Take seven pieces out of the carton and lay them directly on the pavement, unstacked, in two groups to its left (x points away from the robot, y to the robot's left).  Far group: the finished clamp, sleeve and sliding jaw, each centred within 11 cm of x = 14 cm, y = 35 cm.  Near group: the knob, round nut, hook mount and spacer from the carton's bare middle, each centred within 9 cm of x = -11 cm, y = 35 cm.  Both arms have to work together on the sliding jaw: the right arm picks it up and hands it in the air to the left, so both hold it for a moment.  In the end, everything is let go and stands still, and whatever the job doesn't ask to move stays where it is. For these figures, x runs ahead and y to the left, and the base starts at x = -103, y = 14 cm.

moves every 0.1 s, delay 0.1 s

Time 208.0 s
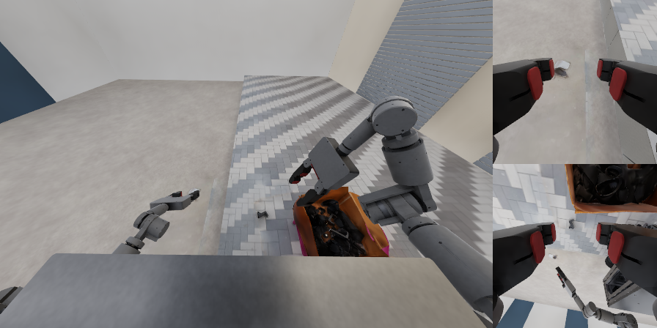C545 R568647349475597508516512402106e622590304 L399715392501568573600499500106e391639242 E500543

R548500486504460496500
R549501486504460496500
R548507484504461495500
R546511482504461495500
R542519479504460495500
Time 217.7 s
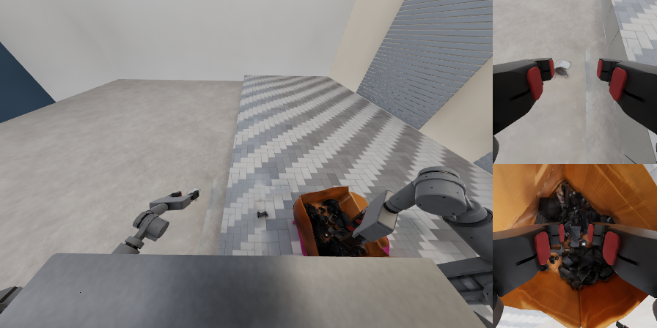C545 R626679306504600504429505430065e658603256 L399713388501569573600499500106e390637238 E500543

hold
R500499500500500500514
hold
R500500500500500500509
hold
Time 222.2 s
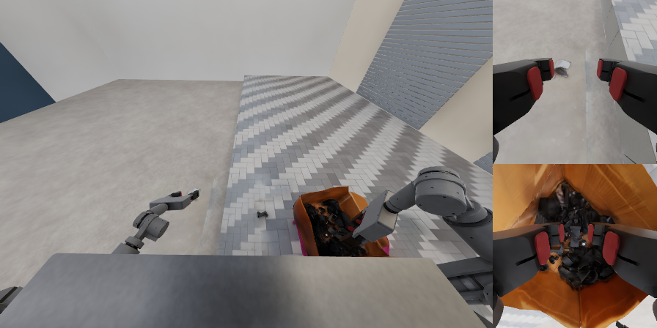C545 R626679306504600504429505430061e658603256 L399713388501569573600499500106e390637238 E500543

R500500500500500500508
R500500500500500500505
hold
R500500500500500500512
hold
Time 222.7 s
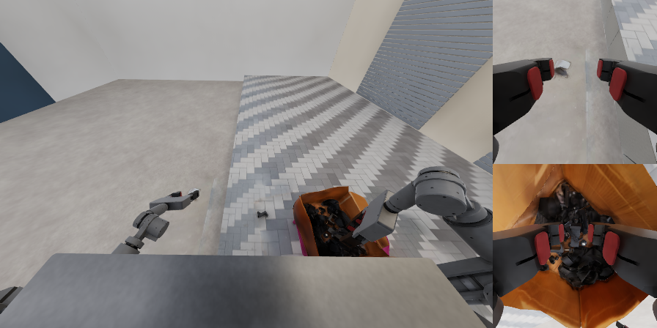C545 R626679306504600504429505430065e658603256 L399713388501569573600499500106e390637238 E500543

hold
R500499500500500500514
hold
R500500500500500500508
R500500500500500500505
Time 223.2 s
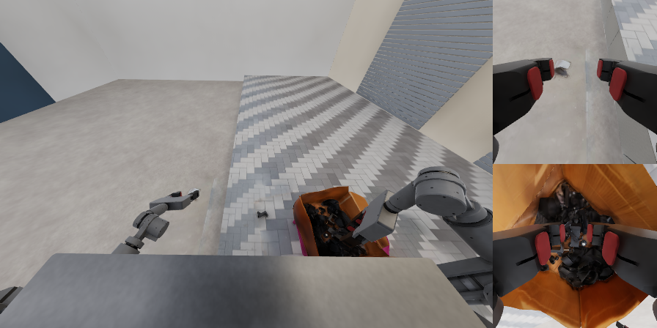C545 R626679306504600504429505430065e658603256 L399713388501569573600499500106e390637238 E500543

hold
R500499500500500500512
hold
hold
R500500500500500500516
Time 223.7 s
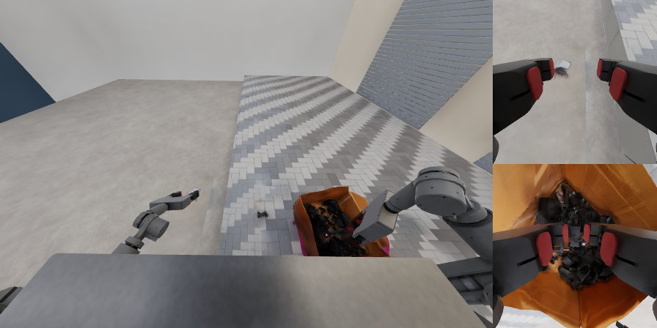C545 R626679306504600504429505430058e658603256 L399713388501569573600499500106e390637238 E500543

hold
R500500500500500500507
R500500500500500500507
hold
R500499500500500500512
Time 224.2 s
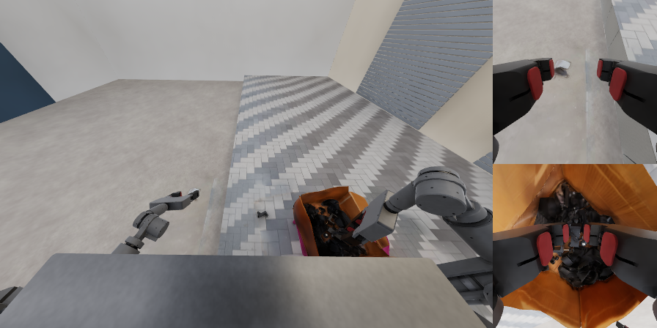C545 R626679306504600504429505430057e658603256 L399713388501569573600499500106e390637238 E500543

hold
R500503500500500500507
R501506500500501500519
R501510500
R501513500500500500511
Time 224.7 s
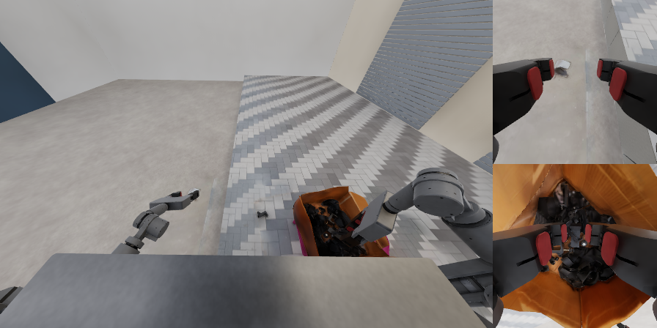C545 R626680306503600504428505431063e658604255 L399713388501569573600499500106e390637238 E500543

R501514500
R501514501
R500514500e495509493
R500514500e494510493
R500513499
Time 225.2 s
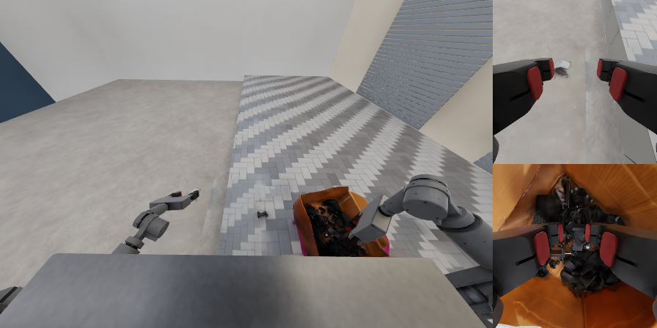C545 R628687307504600505428506431066e658606252 L399713388501569573600499500106e390637238 E500543

R500509500
R500500500500500500500 B500500500
R500500500
R499503499
R499503499499499500508
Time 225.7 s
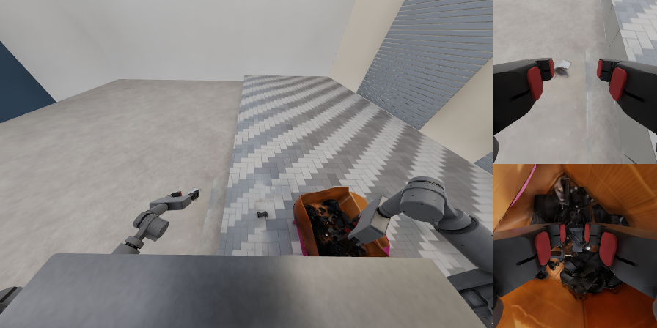C545 R628689307504600505427507432063e657607251 L399713388501569573600499500106e390637238 E500543

hold
R499500500500500500507
hold
hold
hold
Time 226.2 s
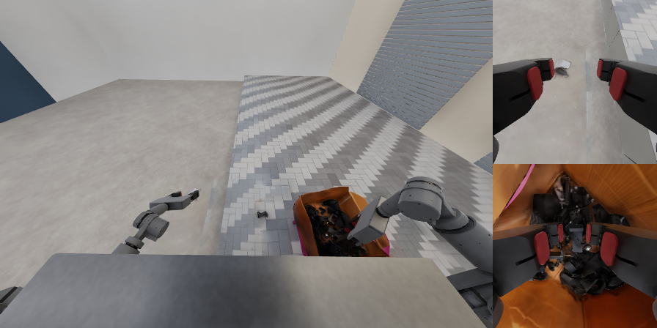C545 R628689307504600504427506432067e657607251 L399713388501569573600499500106e390637238 E500543

hold
hold
hold
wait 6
R500500500500500500484
R500500500500500500484
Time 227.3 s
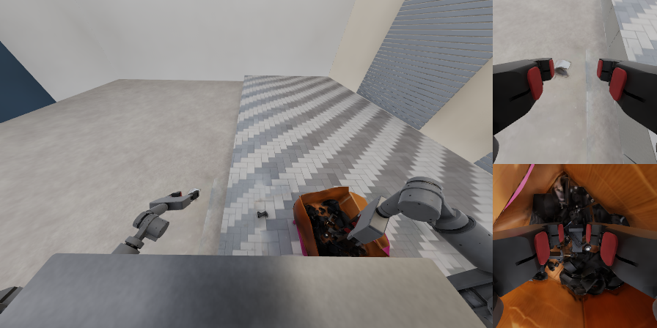C545 R628689307504600504427506432066e657607251 L399713388501569573600499500106e390637238 E500543

R501501499500500500484
R500501500500500500484
R500502500500500500486
R499503500500500500484
R499504500500500500488
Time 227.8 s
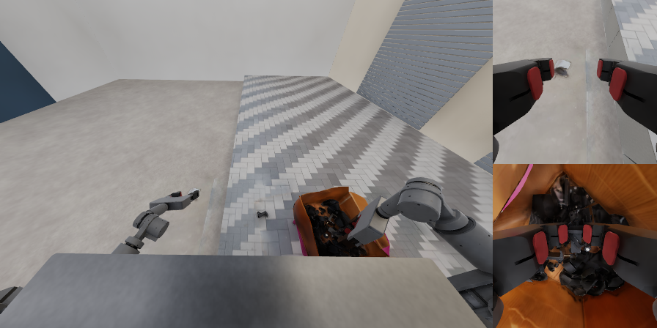C545 R628690307505600504427506432029e657607251 L399713388501569573600499500106e390637238 E500543

R499503500500500500494
R500503500e496506497
R500504500e495507496
R500504500
R499503500
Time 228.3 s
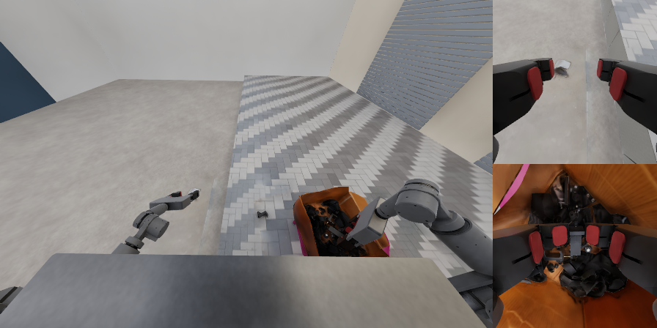C545 R628691307505600505427507432003e656609250 L399713388501569573600499500106e390637239 E500543

R499502499
R500502499
R500499500
R500497499
R500493499
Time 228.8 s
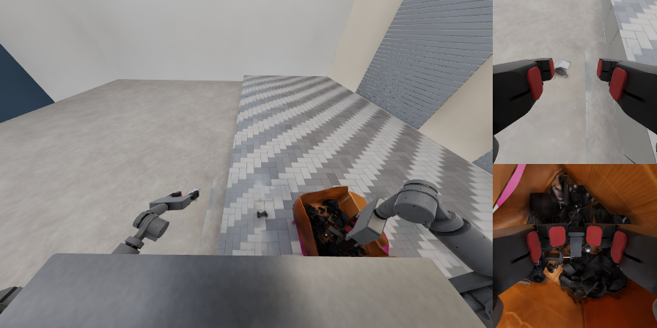C545 R627692307504600505427507432003e655610250 L399713388501569573600499500106e390637238 E500543

R500490499e495504504
R500485500e494504507
R500482501
R500481501
R500481500
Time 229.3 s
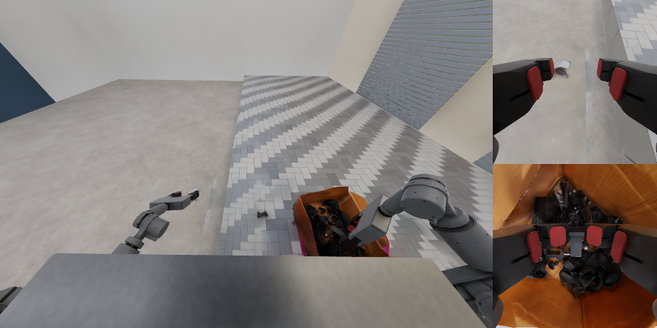C545 R627686306504600504428506431003e654610253 L399713388501569573600499500106e390637238 E500543

R500489500
R500496501
hold
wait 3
R498494501500498501498 L505497497500502500500
R497487502500496501498 L511494493500505500500
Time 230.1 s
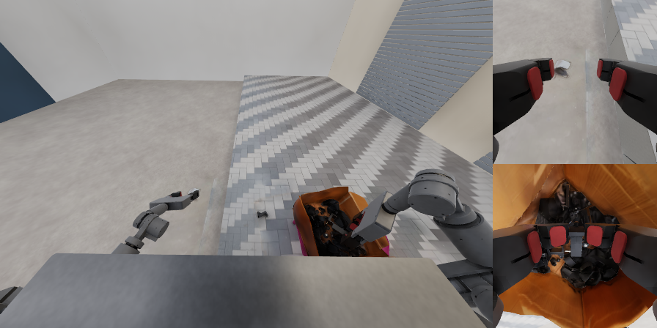C545 R627681306504600504428506431003e654609256 L399713388501569573600499500106e390637238 E500543

R496478505500495501498 L517490488499508501500
R494472505500494501498 L521488485498509501500
R491464507501491502498e507475523 L527484481499512501500
R490458508500489502498e509468525 L532481478499515501500
R484453511500488502498 L538478473498517501500
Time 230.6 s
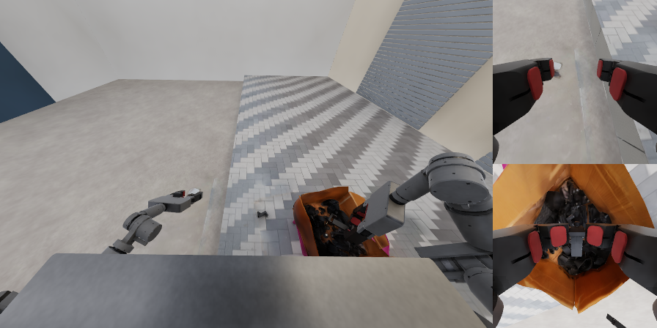C545 R624667309501600504437504423003e654602266 L410705381513569571598500482106e380635236 E500543

R476450512500487503498 L542475471498519501500
R461462514501486503498e486469538 L544474469497521502500
R449474515501485502498e481472535 L545472468497521502500
R441487514500485503498 L545471469498521502500
R439494513500486503498 L540474461497523503500e409364599
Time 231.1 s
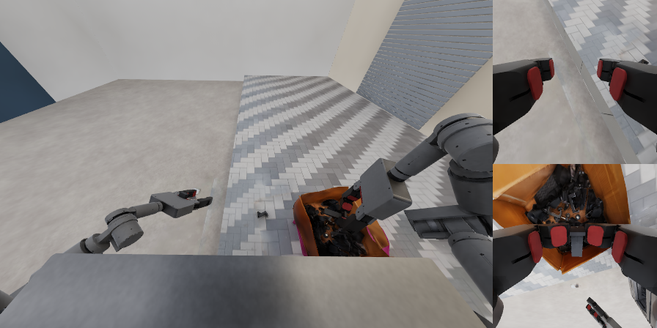C545 R605648316495600504457502410003e647587284 L435690368535571561586501450106e355622246 E500543

R438498512500486503498 L534476456496523505500e458398561
R439498513500485503498 L533472464498521504500e490441526
R439497513500485503498 L541468470499520503500
R439497513500486503498 L547467469498520502500
R439504512500486503498e456494507 L547467468498519502500
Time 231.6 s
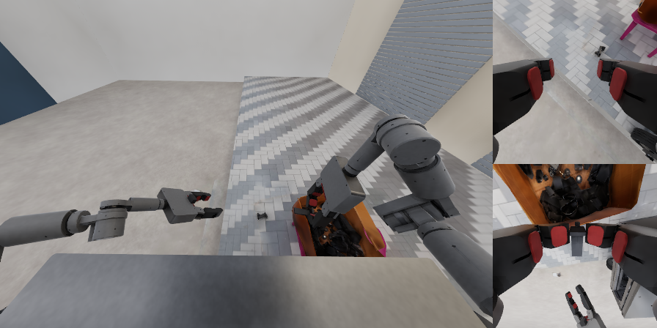C545 R573653326489599502483500401003e630588299 L456683352552575540559502419106e337592275 E500543

R440511511500485502498e453500503 L547467467498520502500
R448523506500486502498 L548470469498520502500
R456532503501487503498 L550473471498520501500e533500529
R469536500500489502498e481520487 L553478474499516501500e541509526
R478536498500490502498e483521485 L557482477499511501500
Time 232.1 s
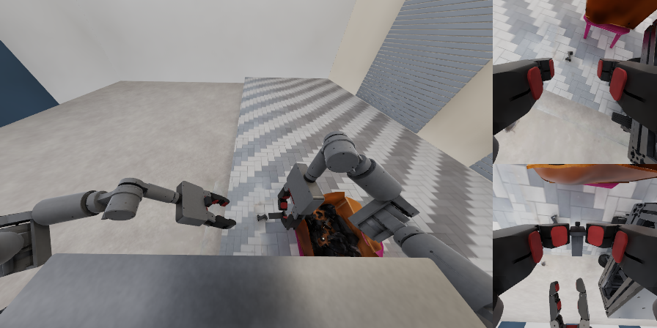C544 R549674327484599499507500400003e615600296 L483678332560578517526500403106e354599286 E500543

R485531497500492502498 L556488482499506500500
R489526498500494501498 L554492485e557529505
R493518499500496501498e494506490 L548497488e554530497
R495512500500497501498e495505491 L543499490
R497506500e496501494 L533499494e540515493
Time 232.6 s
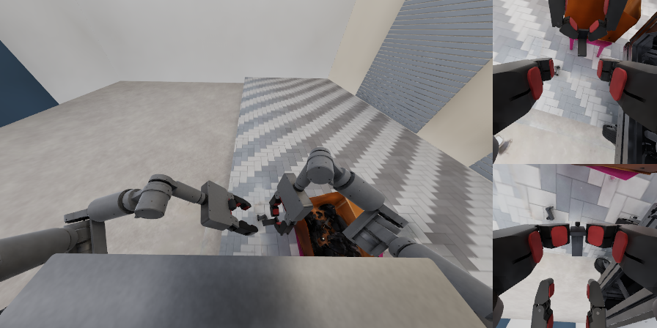C544 R543687326482598497518500402003e611607292 L509673324561578511518500402106e378611294 E500543

L527499495e536515488
L520500495e528512487
Re497498495 L514499497e521508487
Re497498495 L506500498e510503490
Le502498494
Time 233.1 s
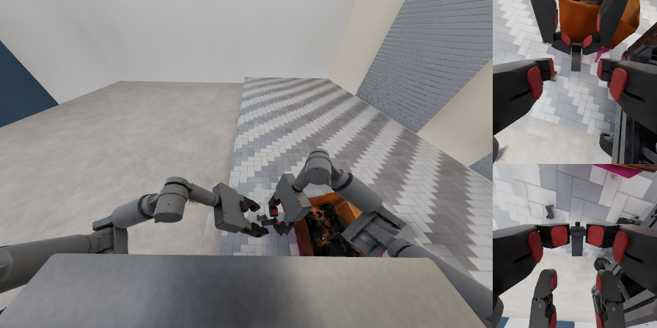C544 R542688326482598497519500402003e610609291 L522673321561578511518500402106e395618291 E500543

Le500496495
Le500496496
hold
hold
hold
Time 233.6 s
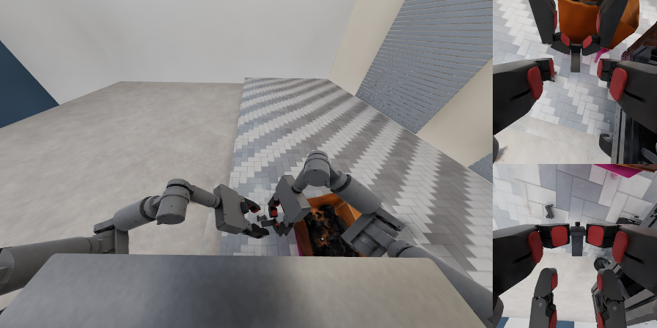C545 R538687327482598496519500402003e605607292 L518672322561578511518500402106e391617291 E500543

L504505501
L507511501
L510516501e518517482
L513518502e524520477
L513520500
L513519501
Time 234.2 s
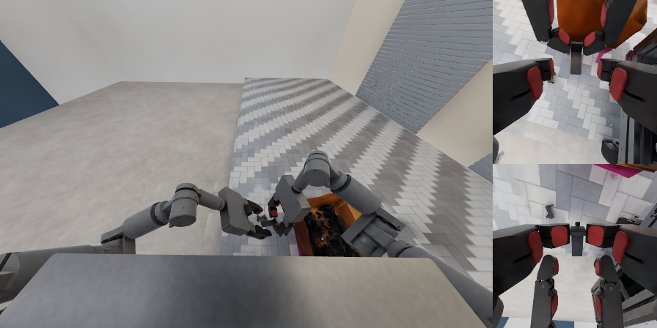C545 R538687327482598496519500402003e605607292 L522680323561578511518500402106e398622284 E500543

L511515501e518511482
L508510501e519512480
L504506499500499500492
L502502500500500500492
L501501500500500500484
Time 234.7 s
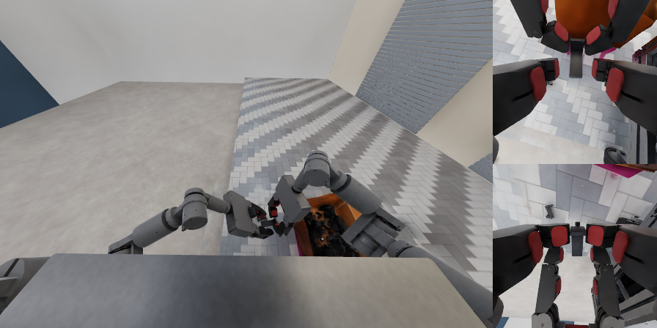C545 R538687327482598496519500402003e605607292 L526686324561578512519500402094e404626278 E500543

L501501500500500500484e509504490
L501502501500500500484e511505489
L502502500500500500484
L502502500500500500484
L502502500500500500484
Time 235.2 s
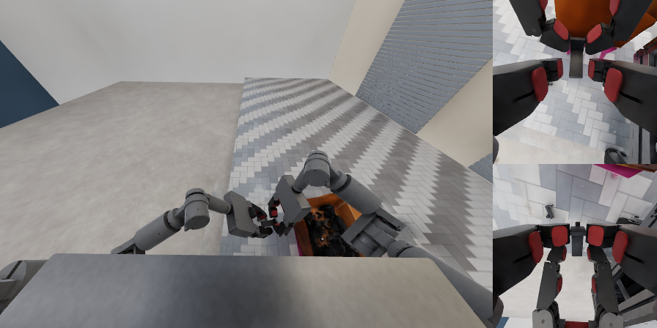C545 R538687327482598497519500402003e605607292 L527687324561578512519500402049e407628275 E500543

L502503500500500500485
L502503500500500500484
L502501501500500500489
L501500501500500500492e506501495
Le505502495
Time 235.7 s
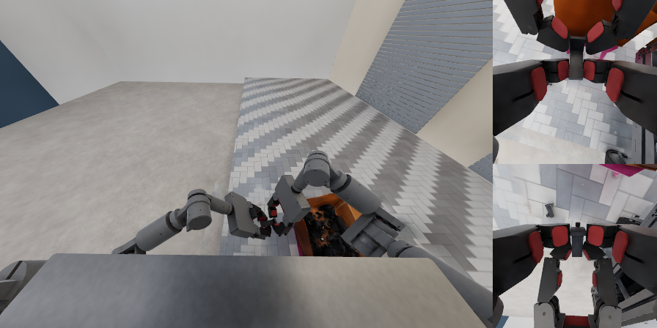C545 R537687327481598497520500402003e605607292 L527688324561579511518500402013e407628275 E500543

hold
hold
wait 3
R501499500500500500540
R501499500500500500540
R501497499500500500540
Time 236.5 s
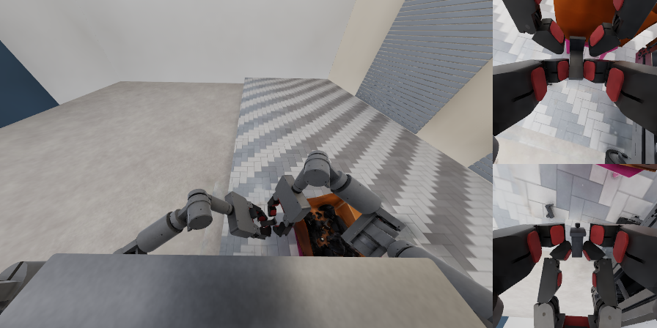C545 R537687327481598497520500402034e605606292 L527688324561579511519500402012e408628274 E500543

R500495500500500500529
R501493500500500500525
R501491501
R501487500500500500511e494499502
R502484500e492498502
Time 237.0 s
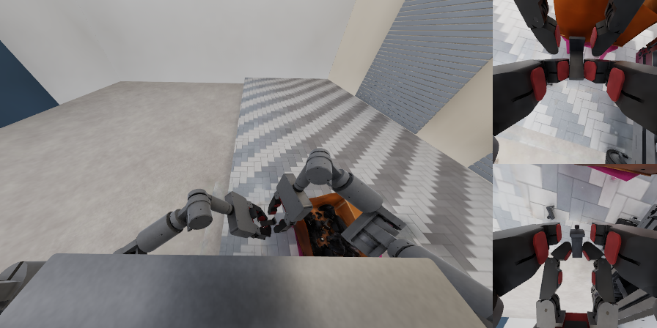C545 R539685328482598497520500402080e606606292 L527688325561579512518500402010e408628274 E500543

R503477501500500500506
R505471502500500500506
R512465503499504498516
R518461504499509496529
R534467505499513494519e496486509 L495502502500498500497
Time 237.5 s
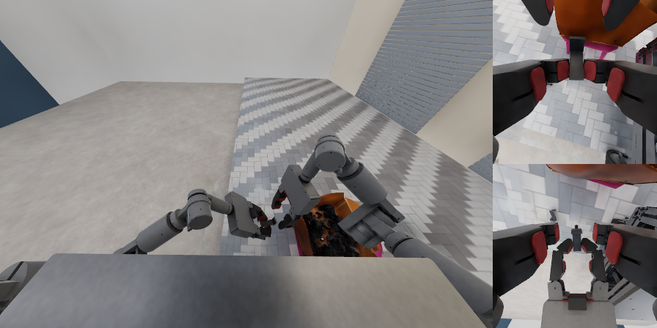C545 R544670329484599497515499401092e604600296 L527688325561579512518500402009e408628273 E500543

R547475506498515493518e504490506 L488504505500496501497
R556486505498517493505 L480507507499494502497
R560494506498518493500 L474509509499493502497
R562499505497517492500 L468514514499491502497
R562499505498517492500 L465518517499490502497
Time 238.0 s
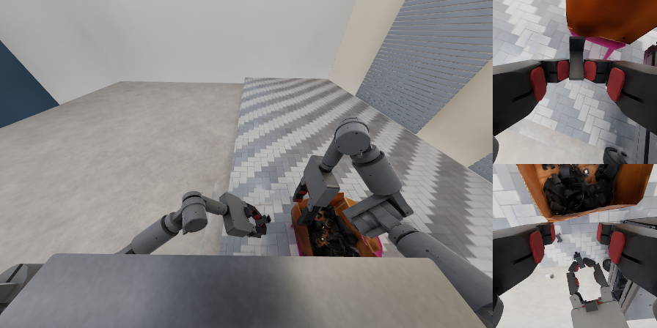C545 R569661330496600495486495401106e609596299 L519691328558580517528500404009e405630271 E500543

R562500505498518492500 L467528524499488503497
R562502505498518492500 L472537529498486503497
R559512503498518492500 L483544532498486503497
R556522502498517492500 L492548534498485503497
R545534500498516493500e520507488 L499548535499485503497
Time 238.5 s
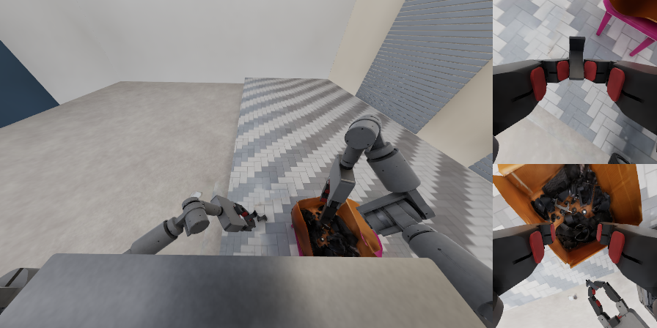C545 R601664332508599491455495411106e620595296 L505710343548584527550499413009e404632266 E500543

R536541499498516493500e513510488 L501548534499485503497
R526540497498514494500 L500548528499487503497e521489516
R520536498498512495500 L501546525499488502497e519485522
R514530498499509496500 L500542518500494501497
R512525499499508497500 L501538511
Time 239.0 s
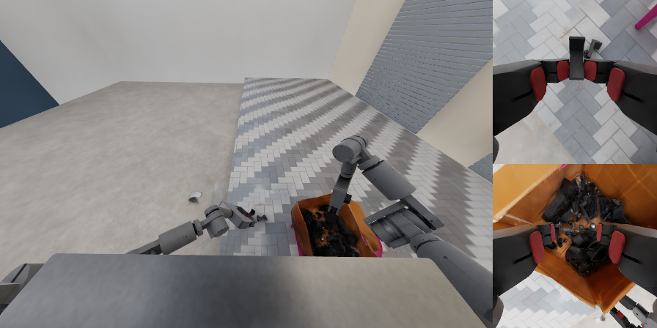C545 R617684331516597483433498425106e625599291 L505737357536587534569499428009e416628271 E500543

R508518499499506498500 L502530506
R506512500500504498500 L501525502e509488515
R502506500 L502517502e507489514
L501512502
Re495504500 L501505501500500500540
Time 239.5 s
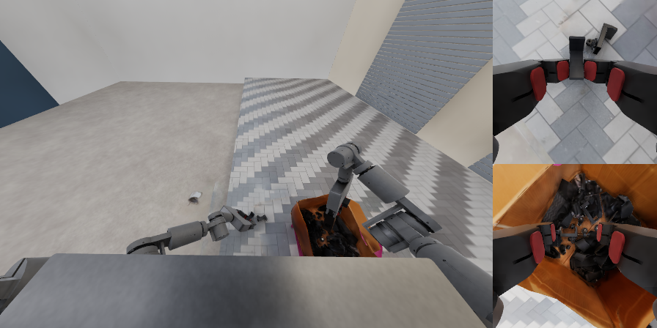C545 R620690330518597481428500430106e625601290 L505751359536587535570500428008e421623277 E500543

Re495504499 L501499501500500500540
L500496501500500500540
L500495500500500500517
L498491498500500500510
L497488497
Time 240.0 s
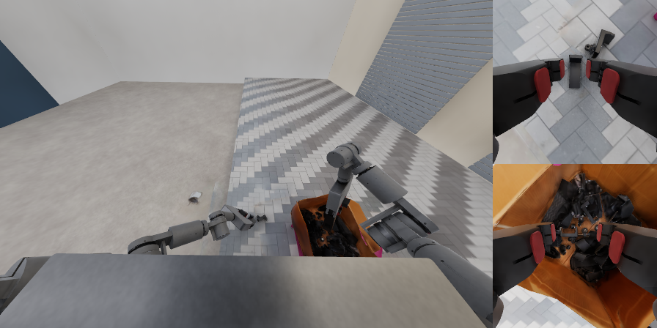C545 R621690330518597482428500430106e623602290 L506749360537586535570499428064e421623277 E500543

L496486496
L496486496500500500512
L495481495
L494475494
L489469493500500500512
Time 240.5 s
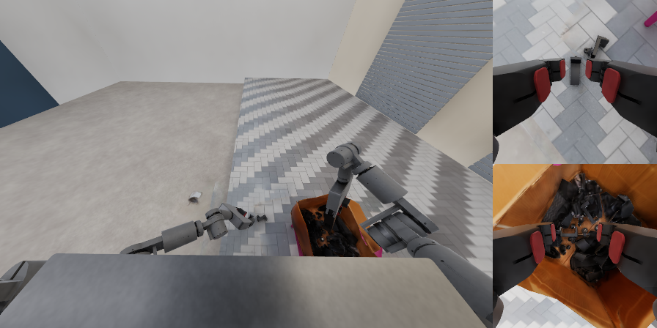C545 R621690330518597482428500430106e623602290 L504739358537586535570499429062e413627273 E500543

L484466491
L469468489503501498516
L457471488505502495510
L448476486506502494511
L447475487506501494517e438506457
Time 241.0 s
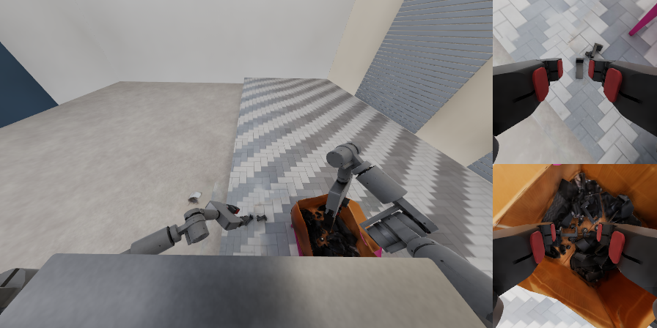C545 R620691331518597482428500430106e623603290 L490722354542582539569499427077e392633264 E500543

L448475487506501494510e441498458
Re495503500 L450476487506502494514
Re495503500 L455479489505502495508
L461480490504501495511
L468483492504501495506
